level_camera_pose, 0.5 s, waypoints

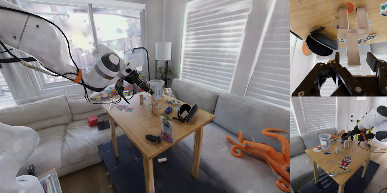R 24 247 671, 71 68 19, -26 0 97, 58. Camera 402, -1 39 92, 100 2 0
R506562418571568519474500597058

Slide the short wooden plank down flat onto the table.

R507563418571568520474500596058
